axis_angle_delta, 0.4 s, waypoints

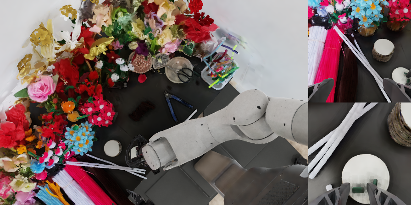R 266 144 19, 12 29 -95, 93 -37 0, 23. L 223 283 164, 69 -7 -72, -9 -100 0, 61. Camera 305 36 1269, 5 -5 -100, -75 -67 0

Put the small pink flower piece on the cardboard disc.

right position: 0.2 -0.4 3.2; rotation: -0.14 -0.12 -0.98 1.1; gripper: 4.4
left position: 0.0 0.0 0.0; gripper: 6.2
